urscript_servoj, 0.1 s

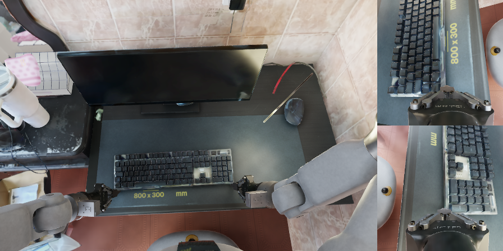R joints -141 -56 38 128 51 -9 32, 292 -152 12, 34 38 -86, 93 0 37, 0. L joints 111 8 -17 -124 -14 12 6, 288 258 11, 34 -38 -86, -93 0 -37, 0. Camera 92 16 992, 41 -2 -91, -5 -100 0
servoj([-2.4658, -0.9811, 0.6609, 2.2304, 0.8918, -0.1560, 0.5510]) # right
rq_move(255) # right
servoj([1.9317, 0.1443, -0.2912, -2.1612, -0.2397, 0.2104, 0.0966]) # left
rq_move(255) # left

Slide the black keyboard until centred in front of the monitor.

servoj([-2.4626, -0.9827, 0.6652, 2.2212, 0.8940, -0.1511, 0.5425]) # right
servoj([1.9393, 0.1259, -0.3260, -2.1521, -0.2307, 0.2170, 0.1187]) # left
